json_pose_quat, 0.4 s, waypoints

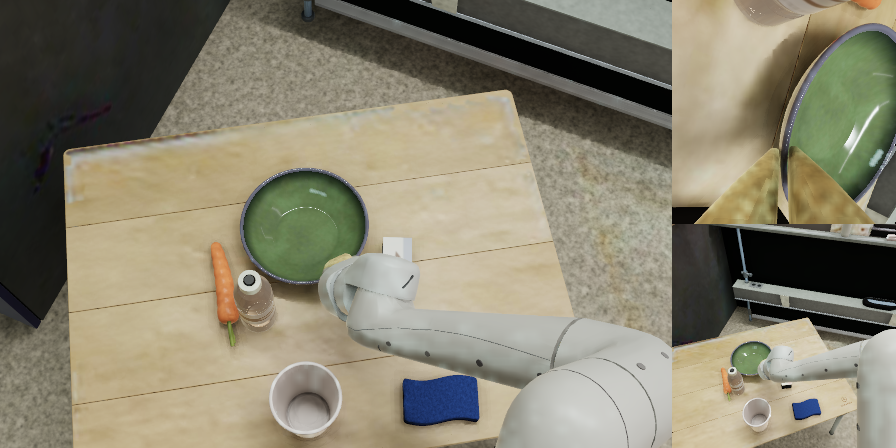R 607 85 44, 43 31 -85, 69 50 53, 8. Camera 150 13 1317, 39 5 -92, 14 -99 0
{"arm": {"position": [0.607, 0.085, 0.044], "rotation": [0.127, 0.436, 0.857, 0.244], "gripper": 0.008}}

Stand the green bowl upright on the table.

{"arm": {"position": [0.606, 0.085, 0.043], "rotation": [0.127, 0.440, 0.855, 0.244], "gripper": 0.041}}
